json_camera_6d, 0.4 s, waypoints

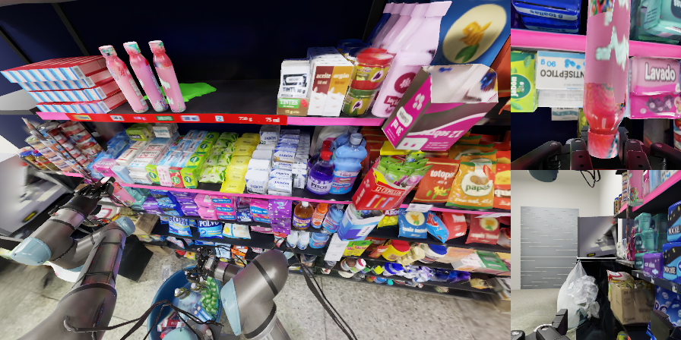R -341 447 834, -95 -15 26, 29 -69 66, 87. L -626 44 706, 2 -64 77, -100 5 6, 33. Camera 1773, -8 -71 -70
{"right": {"position": [-0.341, 0.447, 0.834], "rotation": [-0.081, -0.709, -0.700, 0.291, -0.689, 0.664], "gripper": 0.087}, "left": {"position": [-0.626, 0.044, 0.706], "rotation": [0.076, 0.765, 0.640, -0.997, 0.048, 0.061], "gripper": 0.033}}

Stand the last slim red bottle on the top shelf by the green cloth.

{"right": {"position": [-0.341, 0.447, 0.834], "rotation": [-0.082, -0.710, -0.699, 0.291, -0.688, 0.665], "gripper": 0.088}, "left": {"position": [-0.601, -0.083, 0.523], "rotation": [0.073, 0.765, 0.640, -0.996, 0.028, 0.081], "gripper": 0.000}}
